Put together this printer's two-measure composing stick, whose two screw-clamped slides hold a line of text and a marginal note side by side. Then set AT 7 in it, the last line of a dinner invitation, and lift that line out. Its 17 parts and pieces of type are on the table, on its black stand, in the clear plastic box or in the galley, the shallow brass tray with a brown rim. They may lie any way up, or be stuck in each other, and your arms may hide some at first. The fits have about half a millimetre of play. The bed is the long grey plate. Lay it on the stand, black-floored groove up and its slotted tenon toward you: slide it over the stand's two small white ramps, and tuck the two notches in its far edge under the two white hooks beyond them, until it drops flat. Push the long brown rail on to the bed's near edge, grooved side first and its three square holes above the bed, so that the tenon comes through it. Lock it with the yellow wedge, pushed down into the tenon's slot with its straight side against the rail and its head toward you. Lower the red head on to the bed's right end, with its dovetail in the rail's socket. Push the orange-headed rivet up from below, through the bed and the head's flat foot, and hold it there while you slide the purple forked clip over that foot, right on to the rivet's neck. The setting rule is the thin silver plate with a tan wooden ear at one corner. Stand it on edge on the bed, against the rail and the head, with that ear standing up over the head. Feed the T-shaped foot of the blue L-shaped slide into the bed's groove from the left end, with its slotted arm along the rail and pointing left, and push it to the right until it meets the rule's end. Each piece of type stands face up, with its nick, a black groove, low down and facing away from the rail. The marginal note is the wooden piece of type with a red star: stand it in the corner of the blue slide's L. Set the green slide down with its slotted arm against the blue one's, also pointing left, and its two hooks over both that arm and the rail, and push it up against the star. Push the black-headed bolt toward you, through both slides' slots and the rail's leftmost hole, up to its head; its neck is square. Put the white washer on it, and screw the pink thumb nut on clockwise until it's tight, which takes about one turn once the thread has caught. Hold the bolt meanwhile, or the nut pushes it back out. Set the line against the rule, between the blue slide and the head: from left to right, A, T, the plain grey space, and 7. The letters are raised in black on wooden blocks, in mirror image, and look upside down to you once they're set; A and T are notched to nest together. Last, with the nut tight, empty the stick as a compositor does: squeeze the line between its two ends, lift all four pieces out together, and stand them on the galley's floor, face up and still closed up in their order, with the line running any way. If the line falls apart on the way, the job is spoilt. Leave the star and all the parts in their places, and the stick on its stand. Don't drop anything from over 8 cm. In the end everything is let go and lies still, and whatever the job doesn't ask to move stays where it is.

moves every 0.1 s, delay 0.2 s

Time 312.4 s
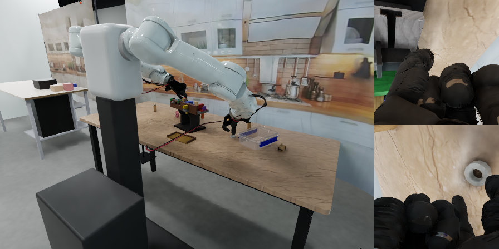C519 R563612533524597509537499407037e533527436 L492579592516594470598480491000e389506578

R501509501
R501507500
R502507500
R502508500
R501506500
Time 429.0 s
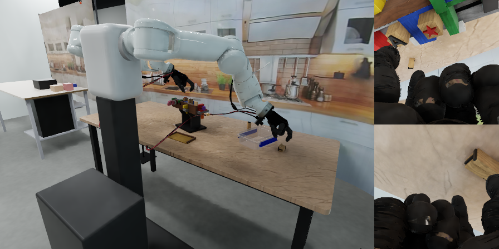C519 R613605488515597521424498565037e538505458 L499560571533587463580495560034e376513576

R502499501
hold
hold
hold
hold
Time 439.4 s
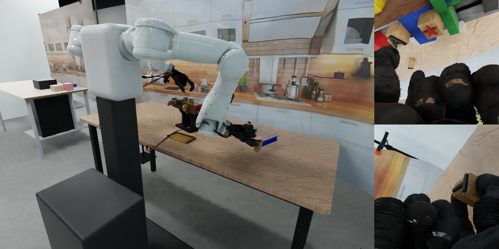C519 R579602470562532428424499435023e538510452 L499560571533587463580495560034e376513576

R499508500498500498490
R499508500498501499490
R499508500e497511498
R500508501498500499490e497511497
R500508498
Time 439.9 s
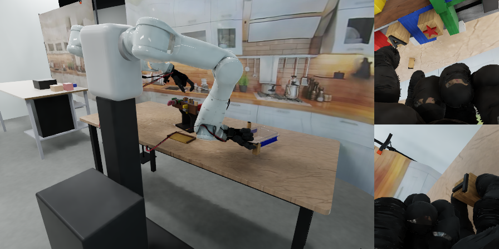C519 R578605472562528427424499435023e535516457 L499560571533587463580495560034e376513576

R499505499
R499502501
hold
hold
R500504500
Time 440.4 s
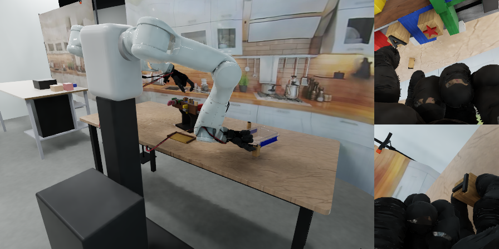C519 R579607471562527426423498436023e534519456 L499560571533587463580495560034e376513576

R500507500
R499507500
R499507500
R500507500
R500506500
R499504500e499505494
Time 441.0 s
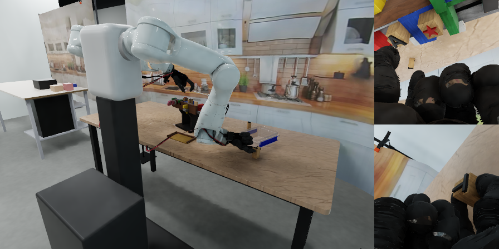C519 R579610471562526426424498436023e533521457 L499560571533587463580495560034e376513576

R499502500e500503494
R500501496
R500501497
R500501497
R500501497
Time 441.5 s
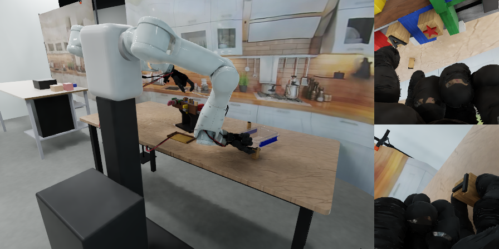C519 R579611472562527426424498435023e533523456 L499560571533587463580495560034e376513576

R500501498
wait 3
R499498499500499501525
R500496498500499501525
R501494499500500500515
R502493502
R502494502507499505500
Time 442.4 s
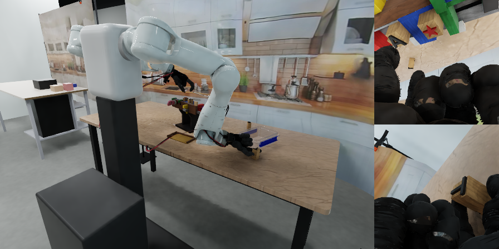C519 R578611470562527426424497435040e534521453 L499560571533587463580495560034e376513576

R503494500513499510500
R504492499515501511500
R504493500515501512500e507482456
R504493501515501512500e504484452
R504494498515502511500
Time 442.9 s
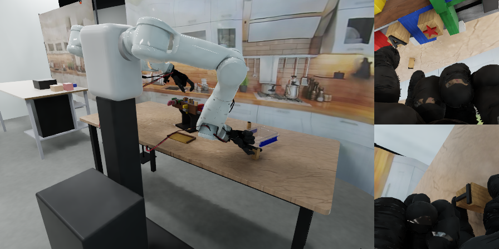C519 R579609470556550434425497434040e537513442 L499560571533587463580495560034e376513576

R503495499515501511500
R504494500516501511500
R504493500516501511500
R504493499515501511500
R505494500515501511500
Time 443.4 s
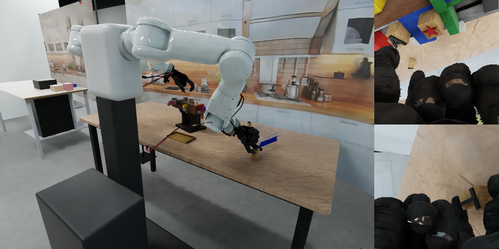C519 R579608468538579452424497435040e536505420 L499560571533587463580495560034e376513576

R505494500515500511500
R505494500515500511500
R505495499514501510500
R506495499514501510500
R506496499514501511500
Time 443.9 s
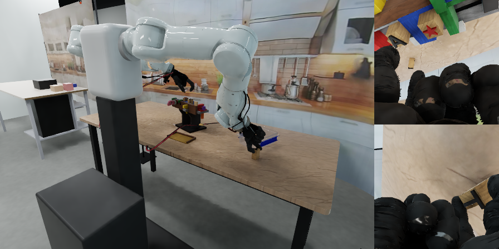C519 R579608468520594473425497434040e532500407 L499560571533587463580495560034e376513576

R507496498514501510500
R507496499515501510500
R506497498514501510500
R506498498514500510500
R504500498514500511500
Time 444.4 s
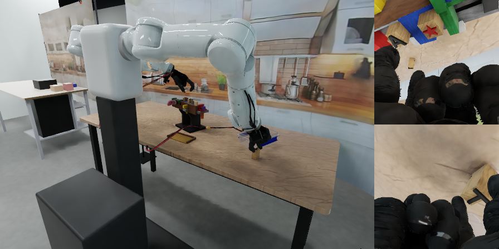C519 R580607468497600500424498435040e528498401 L499560571533587463580495560034e376513576

R504501495513501511500
R503502497513500511500
R503502498513500511500
R503503498513500511500
R502504498513500511500
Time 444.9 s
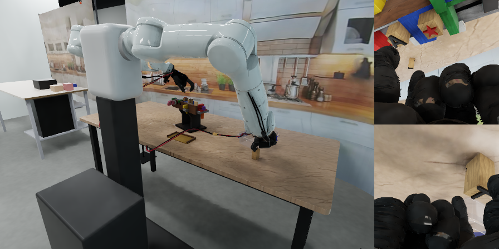C519 R580607468476593527424499435040e529499402 L499560571533587463580495560034e376513576

R501504498506499506500
R500504498
hold
hold
R498501504500500500495
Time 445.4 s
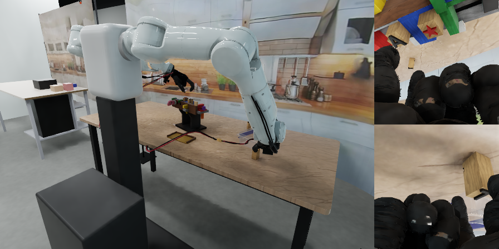C519 R581608467467587537424499435040e531501406 L499560571533587463580495560034e376513576

R496502506500500500495
R496503507
R496503507
R495503507
R495503507500501501500
R496502505500501501493
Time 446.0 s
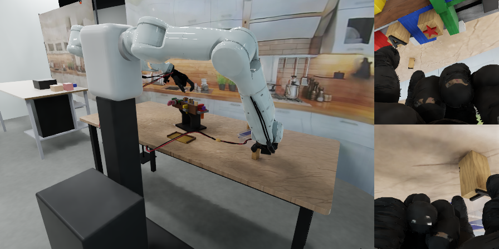C519 R579609470467587537424499436038e531502407 L499560571533587463580495560034e376513576

R498501503500499500493
hold
hold
hold
hold
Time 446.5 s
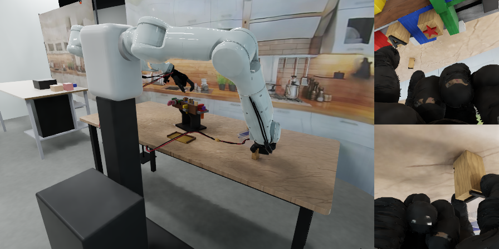C519 R579609471467587537424498435028e532502407 L499560571533587463580495560034e376513576

R500499501500500500493
R500499501500500500493
hold
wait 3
R500500500500500500479
R500500500500500500479
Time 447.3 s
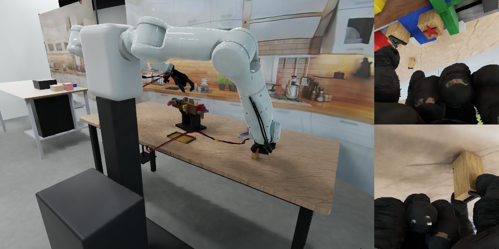C519 R578609471467587537424498435023e532502407 L499560571533587463580495560034e376513576

R500500500500500500482
R500500500500500500482
R500500500500500500482
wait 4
R500491500
R500483500
R503477501
R502476502
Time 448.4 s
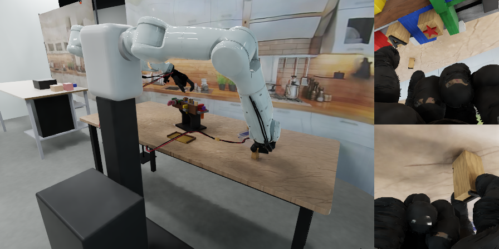C519 R578607470466587536424497435023e531501405 L499560571533587463580495560034e376513576

R502484502
R501493502
hold
hold
hold
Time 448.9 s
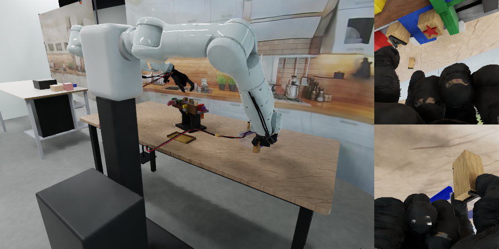C519 R579601471467587537424498435023e527497399 L499560571533587463580495560034e376513576

R500484501502500498490 L498498495496498497500
R500469501503499496490 L495495491492495494500
R503467501504500496490 L493496491491494495500
R502466502505500495490 L494497493492494496511
R501465501505499494490 L495497494492495495511
R502462500506499494490 L495497493491495495505
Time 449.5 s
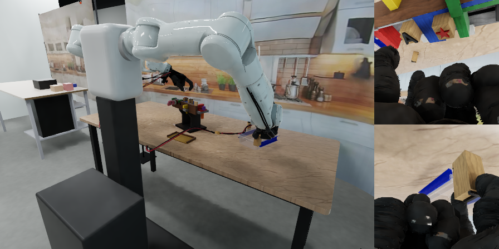C519 R578589471471587540425505434023e522495393 L498557567543579456574497567040e372515575

R501473500504500496490 L496499496494496497500
R499474503504500496490 L496499496495496496514
R497468506505499494490 L496498495492495495514
R497463506507499493490e486489490 L494498494491494495507
R498475504505499495490e492491494 L496499496495496497500
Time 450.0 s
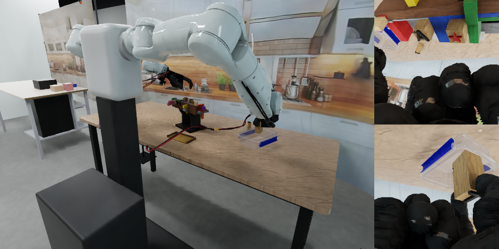C519 R578573472478586547427518434023e515492386 L496556565553569450569500573056e367519572

R491484510503499495490 L496499495494497497511
R485483519505499494490 L496497495492495495511
R480479525507498493490 L495498494492494495505
R487487516505499495490 L496500495494496497500
R485495518505498496490 L495499494494497497500
